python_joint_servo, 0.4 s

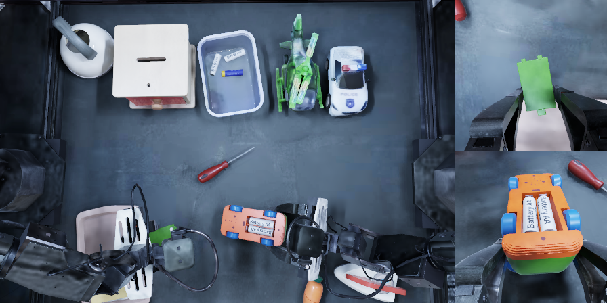R joints 29 12 53 55 -39 -25, -91 -72 47, 14 82 -56, 99 -17 0, 60. L joints -25 2 34 14 48 -44, -115 155 75, 9 -18 -98, -99 -15 -7, 36. Camera -11 -10 749, 11 4 -99, 1 -100 -4
right.servo_j([0.498, 0.204, 0.917, 0.957, -0.686, -0.431])
right.gripper.move(0.060)
left.servo_j([-0.441, 0.033, 0.595, 0.236, 0.830, -0.763])
left.gripper.move(0.036)

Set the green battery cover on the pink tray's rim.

right.gripper.move(0.019)
left.servo_j([-0.502, 0.038, 0.678, 0.266, 0.747, -0.828])
left.gripper.move(0.000)
